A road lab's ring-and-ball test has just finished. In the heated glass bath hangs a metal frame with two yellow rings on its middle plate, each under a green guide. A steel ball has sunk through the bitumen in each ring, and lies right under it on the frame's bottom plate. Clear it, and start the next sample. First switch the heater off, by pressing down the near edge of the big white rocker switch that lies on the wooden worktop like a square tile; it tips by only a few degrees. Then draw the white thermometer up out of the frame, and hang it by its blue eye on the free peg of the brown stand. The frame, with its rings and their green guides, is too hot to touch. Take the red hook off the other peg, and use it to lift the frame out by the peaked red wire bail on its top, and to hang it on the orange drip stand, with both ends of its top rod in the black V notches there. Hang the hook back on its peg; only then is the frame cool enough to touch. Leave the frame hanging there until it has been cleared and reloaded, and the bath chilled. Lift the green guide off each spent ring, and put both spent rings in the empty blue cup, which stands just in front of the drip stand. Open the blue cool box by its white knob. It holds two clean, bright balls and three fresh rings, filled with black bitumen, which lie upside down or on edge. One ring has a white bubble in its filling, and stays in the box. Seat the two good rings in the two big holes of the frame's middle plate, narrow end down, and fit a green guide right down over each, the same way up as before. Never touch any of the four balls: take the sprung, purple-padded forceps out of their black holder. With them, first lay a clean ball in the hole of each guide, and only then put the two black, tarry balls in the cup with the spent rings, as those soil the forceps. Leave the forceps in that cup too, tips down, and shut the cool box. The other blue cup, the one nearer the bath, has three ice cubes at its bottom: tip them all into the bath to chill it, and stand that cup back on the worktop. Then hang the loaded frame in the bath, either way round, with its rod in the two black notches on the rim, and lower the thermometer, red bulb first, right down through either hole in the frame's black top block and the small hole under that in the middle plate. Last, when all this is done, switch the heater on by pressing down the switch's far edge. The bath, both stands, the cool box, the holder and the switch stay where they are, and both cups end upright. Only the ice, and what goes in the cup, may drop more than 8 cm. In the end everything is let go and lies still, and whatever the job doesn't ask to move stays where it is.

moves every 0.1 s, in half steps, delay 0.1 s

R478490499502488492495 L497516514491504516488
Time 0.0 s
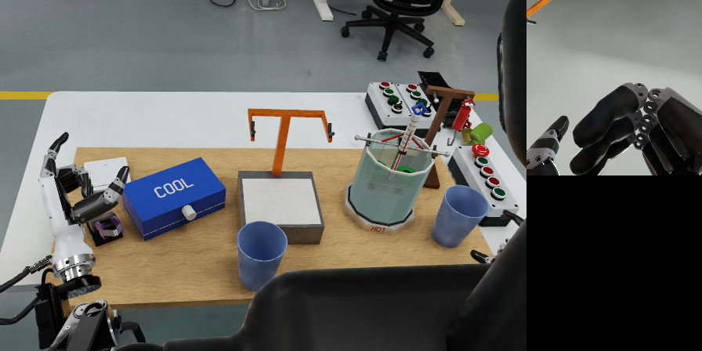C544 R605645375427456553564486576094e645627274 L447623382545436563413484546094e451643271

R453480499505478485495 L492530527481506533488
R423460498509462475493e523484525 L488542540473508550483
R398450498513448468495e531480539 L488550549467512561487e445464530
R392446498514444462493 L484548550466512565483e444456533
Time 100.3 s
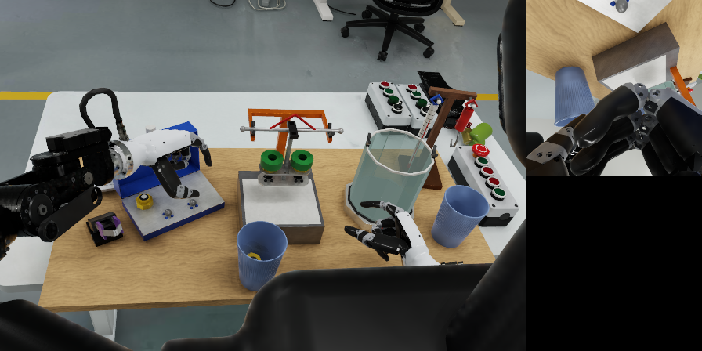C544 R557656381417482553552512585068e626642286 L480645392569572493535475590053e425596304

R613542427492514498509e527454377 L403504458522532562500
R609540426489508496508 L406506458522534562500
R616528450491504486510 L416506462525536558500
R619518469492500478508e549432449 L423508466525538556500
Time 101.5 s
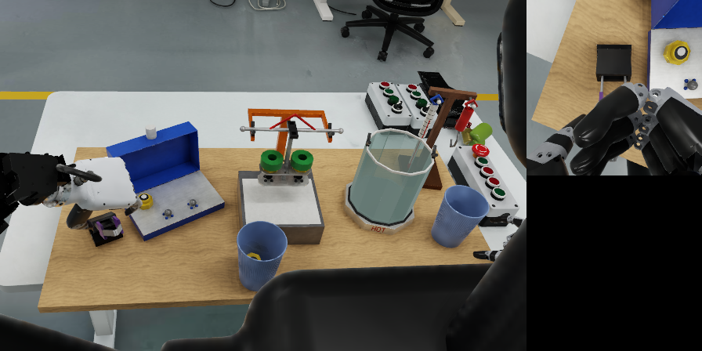C544 R617665392419524554555499583089e652622282 L448657379496600507584500554053e421586294

R486518520
R496502509 Le501490504
Le501490504
L499494504
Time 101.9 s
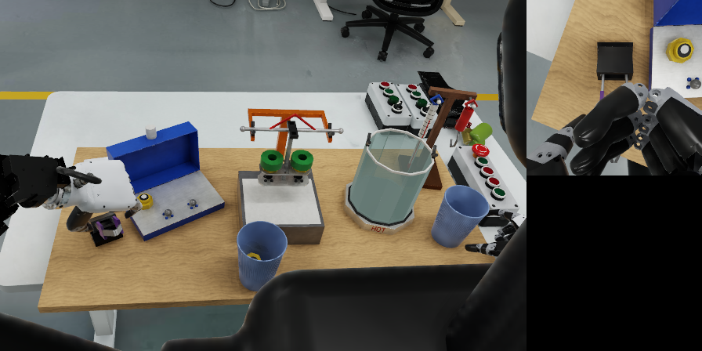C544 R615667395419523554555499583089e651624286 L448658378496600506584500554053e421586294

hold
hold
hold
hold
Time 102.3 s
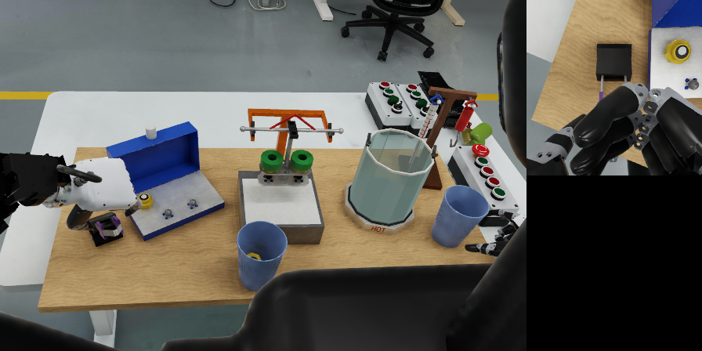C544 R615667395419524554555499583089e651624286 L448657378495600507584500554053e421585294

hold
hold
hold
L500512500500500500493
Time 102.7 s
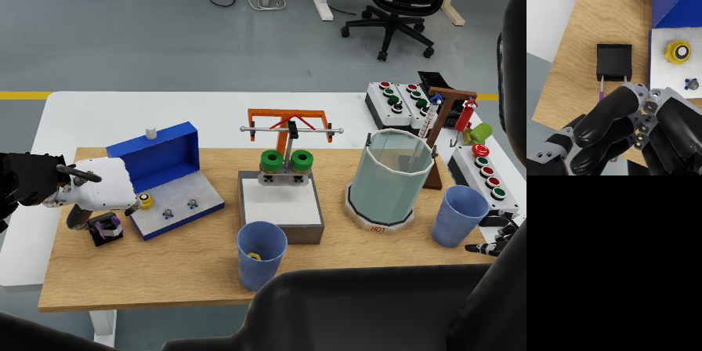C544 R615667395419524554555499583089e651624286 L448657379496600507584500554053e421586294

L500524502500500500493
L502532500498502500495
L502532498
L502520498498500500460
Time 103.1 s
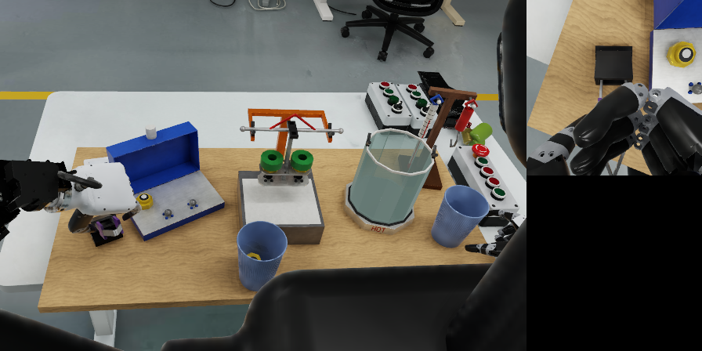C544 R615668395419524554556499583089e651624286 L448662379496600507585500553044e421587296

L502510498498500500460
L502504498500500500481
L502504498500500500481
L500502498498500500481
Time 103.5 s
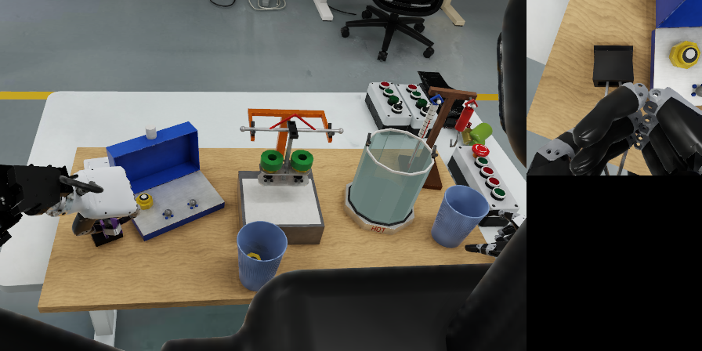C544 R615668395419524554556499583089e651624286 L448663379496600507584500554022e422588296

L500502498
hold
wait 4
L506496491
L509488486
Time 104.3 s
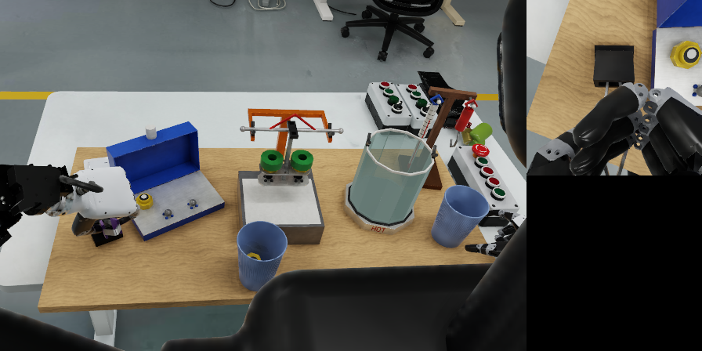C544 R615668395419524554556499583089e651624286 L448663379496600506584500554022e421587296

L508484483
L505482487
L507480487
L507480487
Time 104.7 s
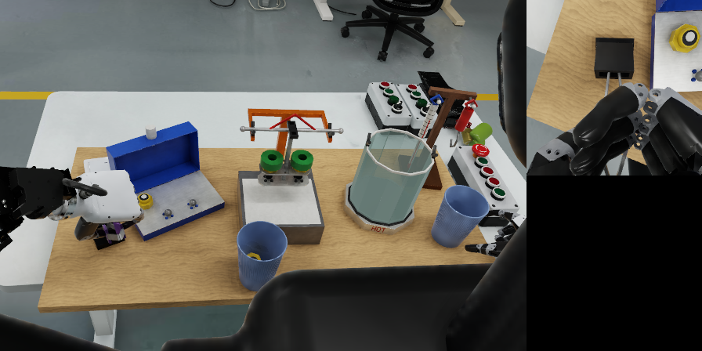C544 R615668395419524554556499583089e651624286 L451660375496600506585501553022e421585292

L509476484
L510474480
L525472509492488490490
L538472543480478480490
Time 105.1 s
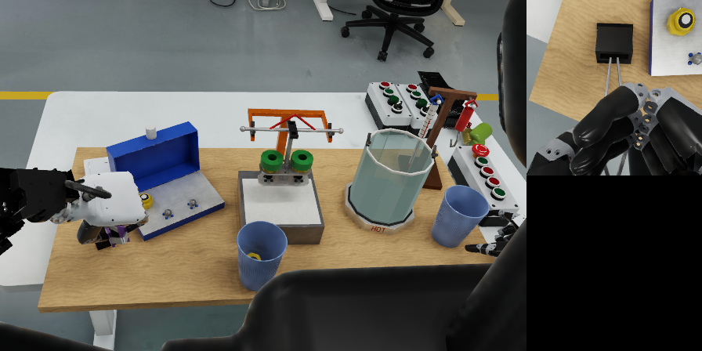C544 R615668395419524554556499583089e651624286 L454656372499600501582500557022e421584293

L564462574470470467490
L579454592460460457490e538512606
L583454595461462459516e549510608
L572460588464464464516
